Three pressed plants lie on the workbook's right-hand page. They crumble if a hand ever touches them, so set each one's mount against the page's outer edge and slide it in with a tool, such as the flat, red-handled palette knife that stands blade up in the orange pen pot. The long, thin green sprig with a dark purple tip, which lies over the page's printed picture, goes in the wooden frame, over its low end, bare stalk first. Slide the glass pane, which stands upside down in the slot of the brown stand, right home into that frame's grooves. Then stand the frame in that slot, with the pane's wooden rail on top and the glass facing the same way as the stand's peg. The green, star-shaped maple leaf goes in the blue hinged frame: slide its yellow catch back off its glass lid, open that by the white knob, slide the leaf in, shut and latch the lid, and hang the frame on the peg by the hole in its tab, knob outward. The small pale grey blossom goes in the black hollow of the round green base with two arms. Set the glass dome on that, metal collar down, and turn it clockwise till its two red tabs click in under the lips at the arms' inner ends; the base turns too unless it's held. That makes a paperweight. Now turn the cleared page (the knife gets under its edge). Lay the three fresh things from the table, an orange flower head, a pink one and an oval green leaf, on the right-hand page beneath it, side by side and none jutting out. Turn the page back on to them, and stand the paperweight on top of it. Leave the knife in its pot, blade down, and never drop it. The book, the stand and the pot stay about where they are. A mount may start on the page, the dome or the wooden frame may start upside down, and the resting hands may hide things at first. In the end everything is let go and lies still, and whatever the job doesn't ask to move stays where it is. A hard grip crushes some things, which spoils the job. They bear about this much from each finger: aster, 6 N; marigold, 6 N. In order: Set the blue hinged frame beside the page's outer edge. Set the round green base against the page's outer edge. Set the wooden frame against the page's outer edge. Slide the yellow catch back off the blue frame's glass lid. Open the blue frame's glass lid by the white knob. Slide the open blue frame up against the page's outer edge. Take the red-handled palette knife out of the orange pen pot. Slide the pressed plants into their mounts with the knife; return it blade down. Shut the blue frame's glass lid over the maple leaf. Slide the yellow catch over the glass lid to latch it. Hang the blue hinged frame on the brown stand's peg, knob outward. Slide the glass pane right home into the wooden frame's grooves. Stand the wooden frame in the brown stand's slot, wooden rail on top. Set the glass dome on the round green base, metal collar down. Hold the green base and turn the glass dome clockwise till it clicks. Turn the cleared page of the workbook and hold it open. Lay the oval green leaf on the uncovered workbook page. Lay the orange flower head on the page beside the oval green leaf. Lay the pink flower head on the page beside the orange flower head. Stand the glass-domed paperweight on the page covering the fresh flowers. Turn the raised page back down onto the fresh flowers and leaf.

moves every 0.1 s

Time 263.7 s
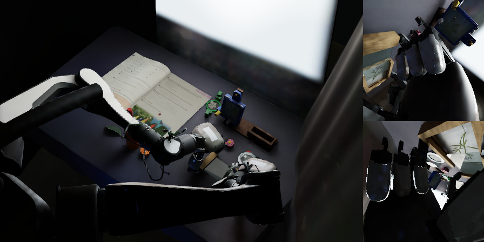C551 R552770396484597517430501429076 L520773428531590471570498571077

R495502502 L502500498
R496502501 L502500497
R496501500 L502500496
R496503500 L496499498
R497505500 L491499501
R497505500499500501523 L492499502499499499522
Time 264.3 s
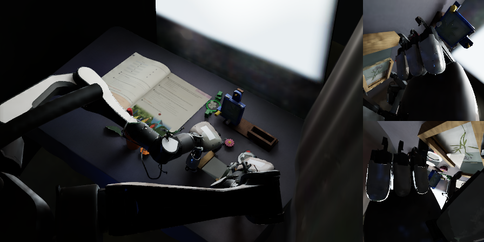C551 R550771397482597518430501429076 L518773429531590471570499572077

R501503498499500500523 L497499500499500500522
R504501497499500499518 L500499499499500500517
R511499495498501496511 L500500500500501500509
R514498495499502495507 L498502501501500500506
R514497495499501495506 L497502501501500501505
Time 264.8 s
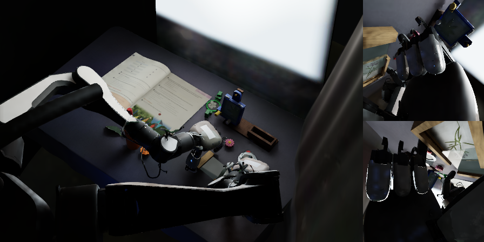C551 R547772398478596518431498428087 L519771429533589470570498572086

R512497496499501496505 L498501500500500501505
R510497497
R515497489499500497500 L491500505503502502496
R520497483499498497500 L485500510504503504500
R521497480498498497500 L483500510504502505500
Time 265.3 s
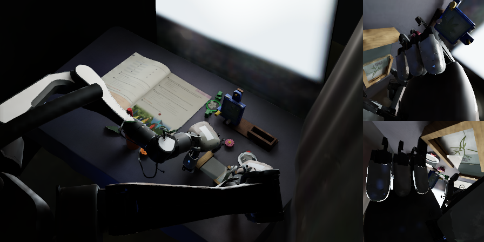C551 R551772394481597517432499427088 L516771429529591471573498569087

R519497482498498497500 L485500512504501504500
R515497485498499498500 L488500509503500503500
R510498489 L491501506
R504500494498497498484 L494502502502501503484
R500503496498495497484 L495503500504503505484
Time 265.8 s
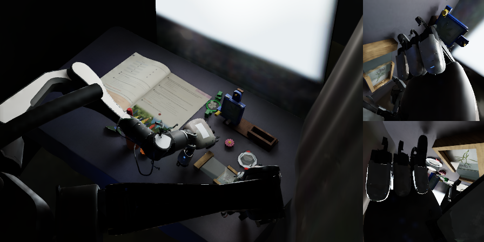C551 R555771389483598514435500424084 L512771433524594476574498567080

R498504496498495497470 L496504498505503505470
R497504497498496498475 L496505497505502505477
R496504499498497498464 L496505495504502505467
R496504499498497498474 L497505495504502505476
R496504499499496499465 L496505496504502505467
